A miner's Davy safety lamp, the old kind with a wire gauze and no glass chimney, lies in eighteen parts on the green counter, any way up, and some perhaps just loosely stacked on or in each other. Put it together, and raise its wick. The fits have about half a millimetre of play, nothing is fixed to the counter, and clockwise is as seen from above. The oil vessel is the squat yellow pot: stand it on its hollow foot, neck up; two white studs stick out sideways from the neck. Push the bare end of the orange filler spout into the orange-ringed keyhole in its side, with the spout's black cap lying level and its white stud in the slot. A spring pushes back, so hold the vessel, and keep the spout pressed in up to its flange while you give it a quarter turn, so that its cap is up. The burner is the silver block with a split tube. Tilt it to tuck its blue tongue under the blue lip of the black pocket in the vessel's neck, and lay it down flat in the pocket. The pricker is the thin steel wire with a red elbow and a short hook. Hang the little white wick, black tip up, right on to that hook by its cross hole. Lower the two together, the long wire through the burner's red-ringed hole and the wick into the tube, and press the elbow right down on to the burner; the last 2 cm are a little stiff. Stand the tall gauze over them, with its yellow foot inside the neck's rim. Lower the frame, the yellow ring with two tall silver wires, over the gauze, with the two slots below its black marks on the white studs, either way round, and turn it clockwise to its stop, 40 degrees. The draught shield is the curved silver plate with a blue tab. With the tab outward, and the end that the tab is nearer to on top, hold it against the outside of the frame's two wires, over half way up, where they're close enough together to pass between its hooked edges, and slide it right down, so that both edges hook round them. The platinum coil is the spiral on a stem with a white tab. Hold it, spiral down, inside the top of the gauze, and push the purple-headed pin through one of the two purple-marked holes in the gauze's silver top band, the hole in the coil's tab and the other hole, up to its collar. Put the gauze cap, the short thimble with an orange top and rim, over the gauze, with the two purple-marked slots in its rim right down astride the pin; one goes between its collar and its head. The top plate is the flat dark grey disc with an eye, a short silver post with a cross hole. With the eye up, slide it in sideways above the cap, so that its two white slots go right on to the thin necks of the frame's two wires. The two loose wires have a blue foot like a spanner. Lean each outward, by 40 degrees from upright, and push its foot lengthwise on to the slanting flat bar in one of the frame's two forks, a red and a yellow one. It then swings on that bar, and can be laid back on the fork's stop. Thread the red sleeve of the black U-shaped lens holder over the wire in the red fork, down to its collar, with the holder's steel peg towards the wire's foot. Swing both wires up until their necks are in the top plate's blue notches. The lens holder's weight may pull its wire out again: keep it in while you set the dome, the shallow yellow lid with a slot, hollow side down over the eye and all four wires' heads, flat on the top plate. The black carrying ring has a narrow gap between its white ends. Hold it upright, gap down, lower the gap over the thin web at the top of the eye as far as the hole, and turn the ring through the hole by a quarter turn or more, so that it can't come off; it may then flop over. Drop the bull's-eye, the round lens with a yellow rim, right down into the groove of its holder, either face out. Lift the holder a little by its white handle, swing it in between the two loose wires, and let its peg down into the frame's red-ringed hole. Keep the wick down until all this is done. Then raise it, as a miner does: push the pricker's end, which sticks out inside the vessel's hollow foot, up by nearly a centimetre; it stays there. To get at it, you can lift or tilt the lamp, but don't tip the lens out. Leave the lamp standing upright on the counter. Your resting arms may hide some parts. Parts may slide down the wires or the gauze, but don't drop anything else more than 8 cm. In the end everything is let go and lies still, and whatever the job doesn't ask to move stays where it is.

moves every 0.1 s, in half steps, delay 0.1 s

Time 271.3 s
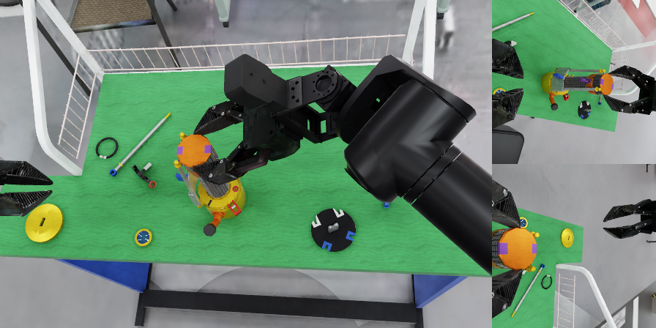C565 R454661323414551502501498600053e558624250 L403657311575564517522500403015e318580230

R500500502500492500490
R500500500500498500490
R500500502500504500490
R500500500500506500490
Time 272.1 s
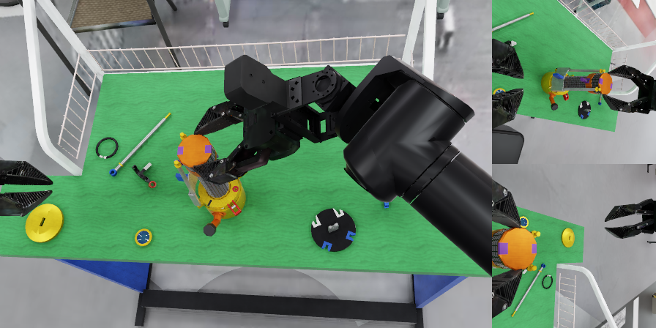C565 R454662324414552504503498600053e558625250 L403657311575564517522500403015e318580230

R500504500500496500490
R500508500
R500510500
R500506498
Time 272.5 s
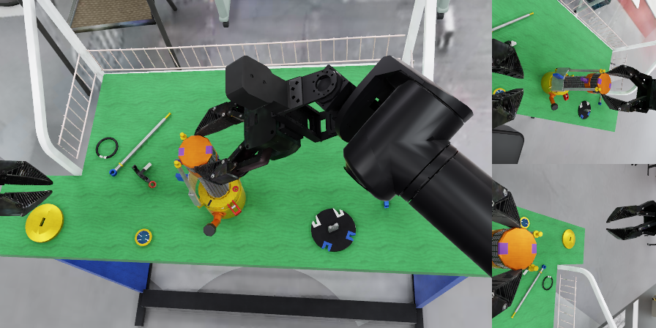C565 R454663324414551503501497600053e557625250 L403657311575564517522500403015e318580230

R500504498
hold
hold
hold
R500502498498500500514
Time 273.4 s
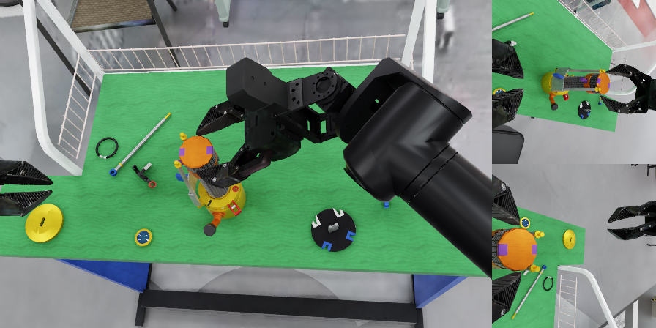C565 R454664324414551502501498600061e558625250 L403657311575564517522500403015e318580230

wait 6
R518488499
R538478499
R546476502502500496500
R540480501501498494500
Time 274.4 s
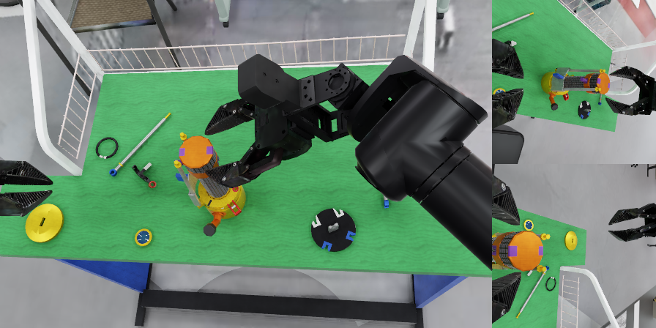C565 R460662323415552502501498600061e559623249 L403657311575564517522500403015e318580230

R538502497502496482500
R542520497503496470500
R537528489505492465500
R537534487505492465500
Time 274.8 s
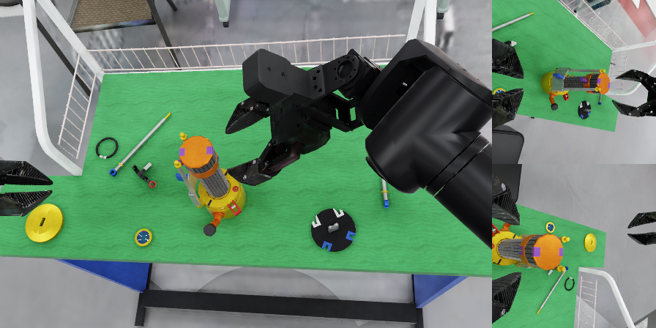C565 R469665322426567500496496600061e561618249 L403657311575564517522500403015e318580230

R537540481503492468500
R538544479503490468500
R540548477503490466500
R540550475503490466500
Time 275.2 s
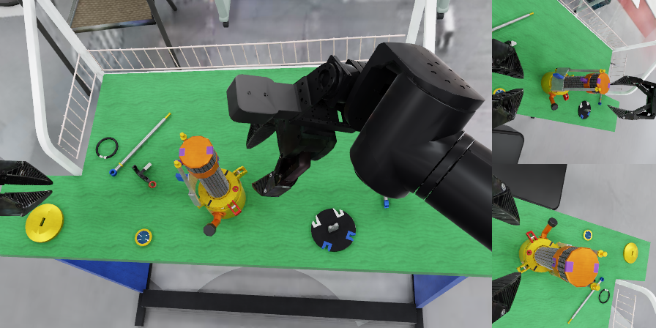C565 R478676318448585498488495599061e562615250 L403657311575564517522500403015e318580230

R542550470501488468500
R544550470501488470500
R531534481500494480500
R530534479500494482500
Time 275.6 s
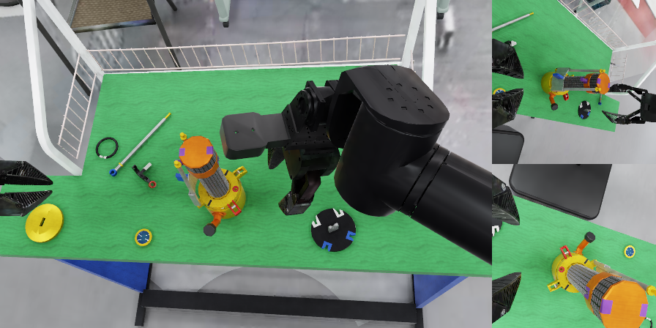C565 R485684314463593496481496598061e562613251 L403657311575564517522500403015e318580230

R542542478504490476500
R536540477502492480500e501508494
R538538479500492482500e503510492
R544544478502490480500
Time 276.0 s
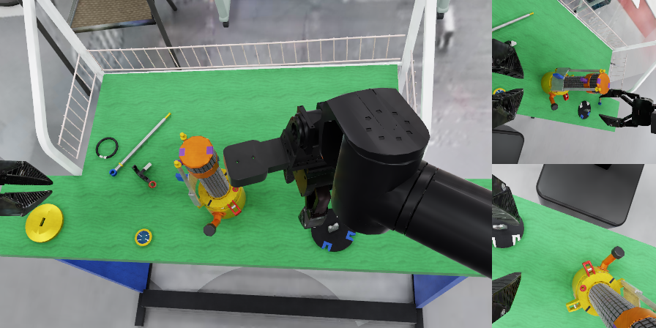C565 R495693311481598498473497596061e562614250 L403657311575564517522500403015e318580230

R542544478502492480500
R523526482499494488500
R519518488499496492500
R524518494503496490500
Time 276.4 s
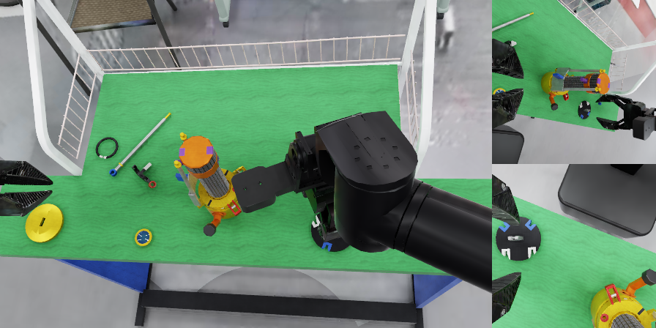C565 R500699308489599498469499595061e563614249 L403657311575564517522500403015e318580230

R523520492503496490500
R517516493501496492500
R516512495501498494500
R512510495502498496500
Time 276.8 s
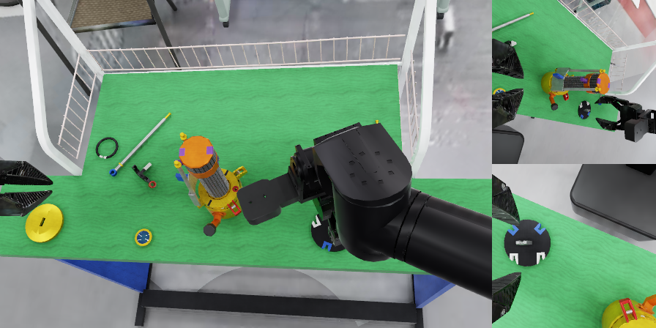C565 R504702307496600499467499594061e563615248 L403657311575564517522500403015e318580230

R512510495502498496500
R510510495502498496500
R510510495500498496500
R508508497
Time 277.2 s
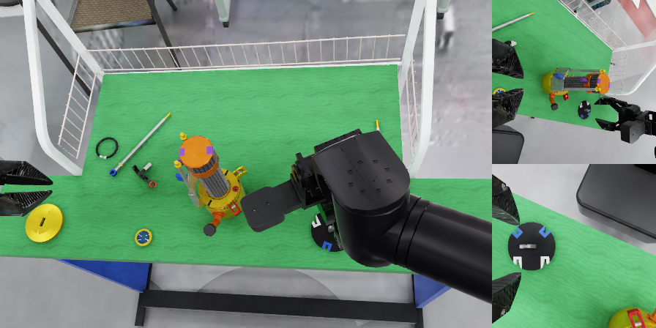C565 R506704306499600500465499594061e563615248 L403657311575564517522500403015e318580230

R506504500
hold
hold
hold
R502516498502500498460
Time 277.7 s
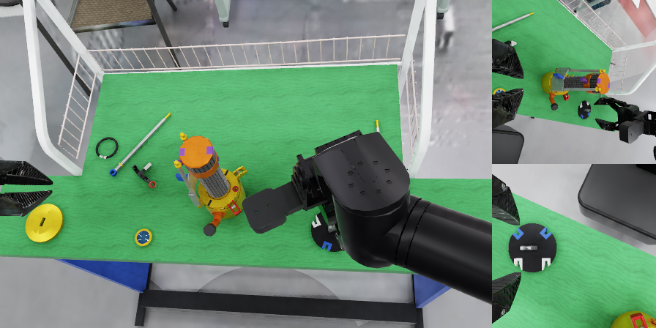C565 R506705306499600500465500594061e563615248 L403657311575564517522500403015e318580230

R500528498502500498460
R498530494498500500465
R500522500500500500483
R500518500500500500494
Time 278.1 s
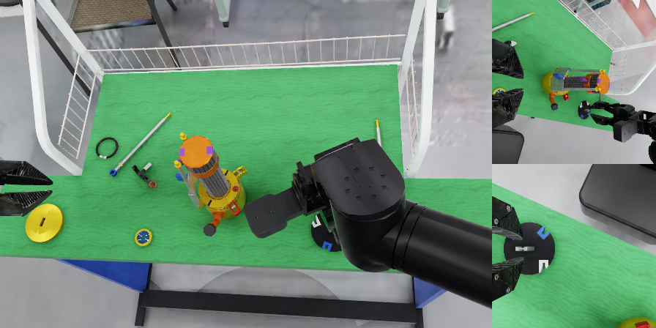C565 R507709306500600501465499594021e563617248 L403657311575564517522500403015e318580230

R498516498
R498516500
R498516500
R498516498
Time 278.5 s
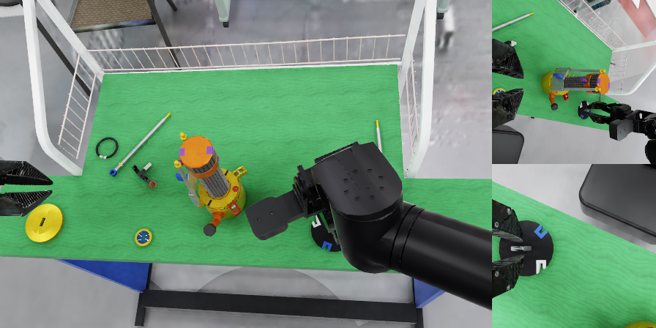C565 R507713306500600500465500594020e562618248 L403657311575564517522500403015e318580230

R498510498
R498504500
hold
hold
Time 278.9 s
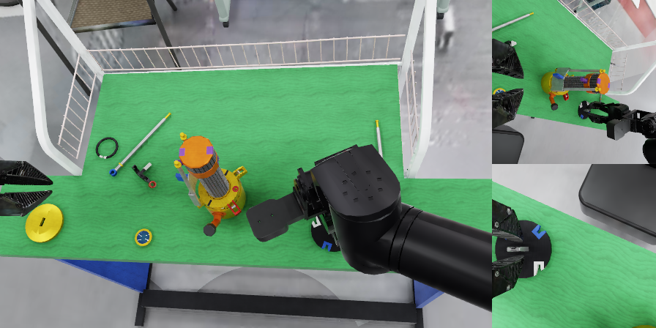C565 R507714306500600500465500594020e562618248 L403657311575564517522500403015e318580230

hold
R498500500500500500480
R500500500500500500480
R500500500500500500487
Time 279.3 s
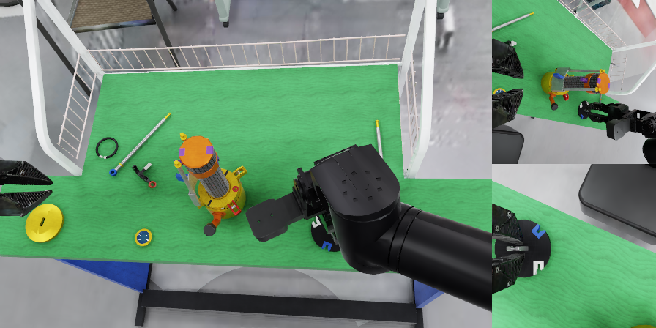C565 R506714306500600500465500594006e562618248 L403657311575564517522500403015e318580230

R500500500500500500495
R500500500500500500495
R500500500500500500495
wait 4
R500484500
R500470500
R500456502
